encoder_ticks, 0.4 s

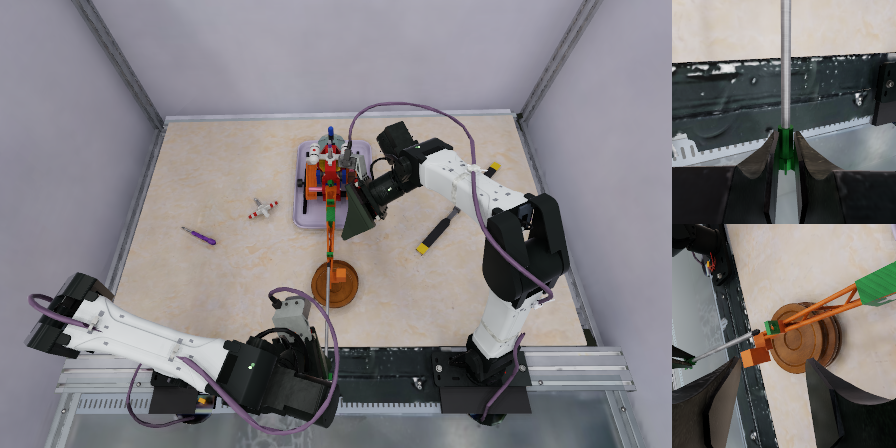R joints 25 105 83 -51 -57 -18, 263 -28 164, -23 83 -51, 69 -24 -69, 54. L joints -106 76 55 -56 -36 -107, -5 25 127, 50 -36 -79, -1 -91 41, 12. Camera -114 -18 855, 49 2 -87, 0 -100 -2
2336,3238,2993,1465,1398,1848,54,840,2909,2678,1412,1638,829,12

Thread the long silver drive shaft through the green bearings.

2336,3238,2993,1465,1400,1848,53,867,2916,2682,1429,1649,852,0
